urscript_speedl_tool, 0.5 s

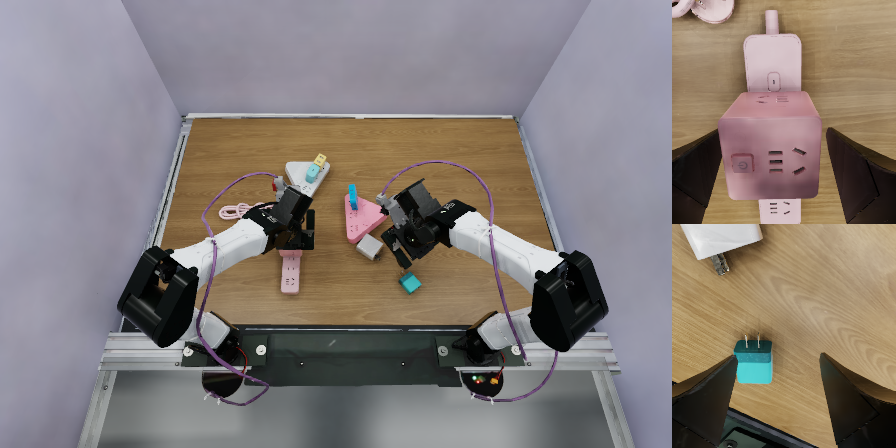R 183 865 381, -21 94 25, 78 1 63, 66. L -124 882 428, 2 86 52, 100 0 -2, 82. Camera 940, 0 88 48, 100 0 0

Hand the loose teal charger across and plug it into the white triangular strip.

speedl(in_tool([-0.075, -0.041, 0.026, -0.01, -0.01, 0.00]), a=5) # right
rq_move(51) # right
speedl(in_tool([0.037, -0.002, -0.099, 0.00, 0.00, 0.00]), a=5) # left
rq_move(0) # left
